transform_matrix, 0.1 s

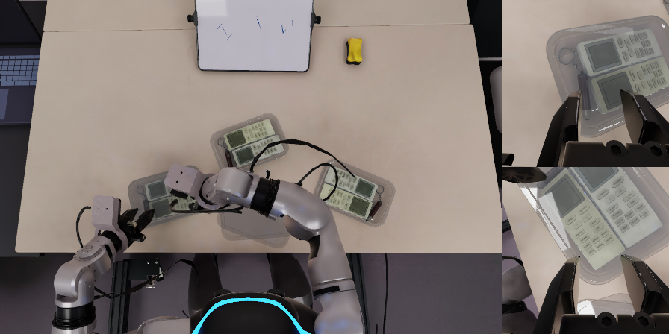R 249 126 57, 1 49 -87, 93 -32 -17, 36. L 224 246 58, 60 -29 -75, -11 -95 28, 36. Camera 153 -13 846, 21 1 -98, -2 -100 -2
right matrix: 0.361 0.932 0.014 0.249 0.810 -0.321 0.491 0.126 0.462 -0.166 -0.871 0.057; gripper: 0.036
left matrix: 0.796 -0.106 0.596 0.224 0.088 -0.954 -0.287 0.246 0.598 0.281 -0.750 0.058; gripper: 0.036

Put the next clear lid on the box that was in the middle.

right matrix: 0.387 0.922 0.036 0.240 0.771 -0.344 0.536 0.103 0.506 -0.180 -0.844 0.075; gripper: 0.037
left matrix: 0.777 -0.227 0.588 0.227 -0.005 -0.935 -0.354 0.222 0.630 0.272 -0.727 0.083
